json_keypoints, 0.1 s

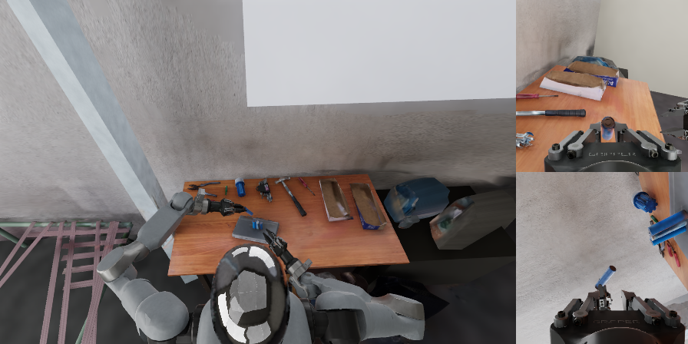R 422 -68 198, 81 57 11, -18 41 -89, 29. L 531 32 241, 8 -94 -33, -98 -14 16, 18. Camera -115 -11 1256, 66 -3 -75, -5 -100 -1
{"right": {"points": [324.8, -137.3, 185.6, 426.5, -78.5, 220.2, 417.8, -58.2, 176.4]}, "left": {"points": [522.3, 144.4, 280.8, 513.0, 29.1, 244.0, 549.7, 34.2, 237.9]}}

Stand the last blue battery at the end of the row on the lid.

{"right": {"points": [323.7, -137.0, 186.0, 425.0, -77.7, 221.4, 416.3, -57.1, 176.6]}, "left": {"points": [539.0, 132.5, 269.4, 534.0, 30.8, 205.1, 553.8, 32.9, 203.3]}}
